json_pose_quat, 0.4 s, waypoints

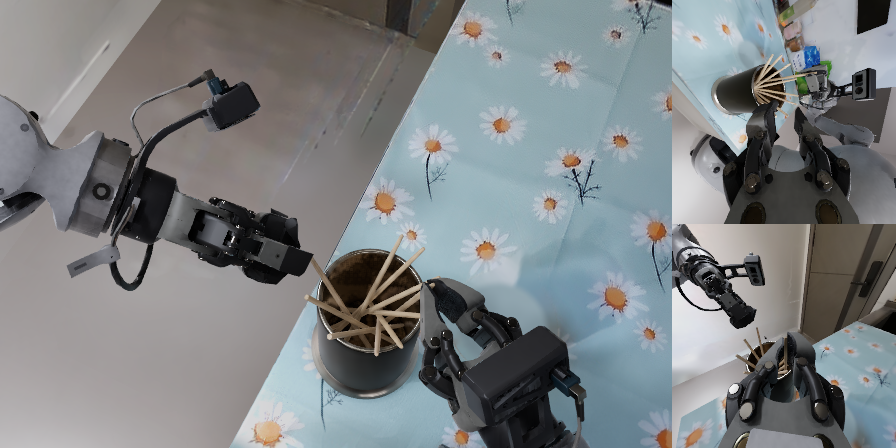R 433 1 236, 56 82 9, 83 -56 0, 3. L 409 119 236, 24 -85 -46, -28 -52 81, 21. Camera 229 -10 757, 39 19 -90, 43 -90 0
{"right": {"position": [0.433, 0.001, 0.236], "rotation": [0.345, -0.597, -0.315, -0.652], "gripper": 0.003}, "left": {"position": [0.409, 0.119, 0.236], "rotation": [0.487, 0.853, -0.065, 0.178], "gripper": 0.021}}

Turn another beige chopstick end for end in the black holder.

{"right": {"position": [0.430, -0.006, 0.240], "rotation": [0.350, -0.596, -0.311, -0.653], "gripper": 0.016}, "left": {"position": [0.396, 0.111, 0.237], "rotation": [0.424, 0.855, -0.202, 0.219], "gripper": 0.020}}
